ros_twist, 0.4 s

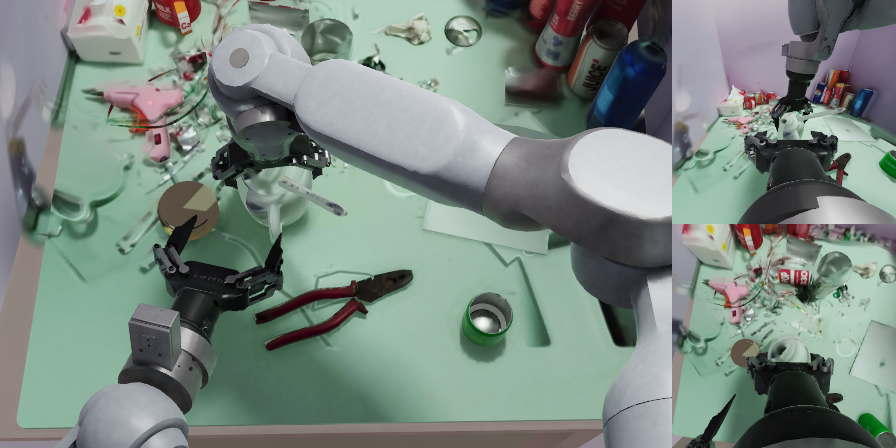R 566 51 57, 13 1 -99, 11 -99 1, 93. L 481 87 118, 88 -26 -39, -26 -96 6, 101. Camera 89 -17 1030, 39 -1 -92, -2 -100 0

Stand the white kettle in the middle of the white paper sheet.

right_twist: {linear: {x: -0.006, y: 0.001, z: 0.054}, angular: {x: 0.01, y: 0.02, z: 0.00}}
right_gripper: {position: 0.075}
left_twist: {linear: {x: 0.000, y: 0.000, z: 0.000}, angular: {x: 0.00, y: 0.00, z: 0.00}}
left_gripper: {position: 0.102}
